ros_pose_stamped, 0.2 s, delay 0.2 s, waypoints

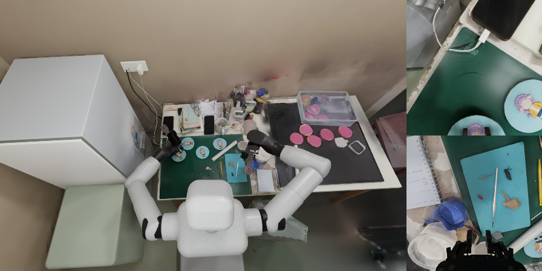R 396 -255 130, 1 1 -100, 28 96 1, 21. L 511 196 48, 12 7 -99, 55 -84 0, 27. Camera -90 19 1364, 48 -1 -88, -6 -100 -2
right_pose: {position: {x: 0.3958, y: -0.2549, z: 0.1303}, orientation: {x: 0.143, y: 0.990, z: 0.006, w: 0.003}}
right_gripper: {position: 0.0209}
left_pose: {position: {x: 0.5108, y: 0.1963, z: 0.0477}, orientation: {x: -0.956, y: -0.286, z: -0.068, w: 0.019}}
left_gripper: {position: 0.0274}

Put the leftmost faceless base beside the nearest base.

right_pose: {position: {x: 0.3959, y: -0.2548, z: 0.1304}, orientation: {x: 0.136, y: 0.991, z: 0.003, w: 0.000}}
right_gripper: {position: 0.0207}
left_pose: {position: {x: 0.4703, y: 0.1812, z: 0.0487}, orientation: {x: -0.970, y: -0.231, z: -0.068, w: 0.015}}
left_gripper: {position: 0.0236}
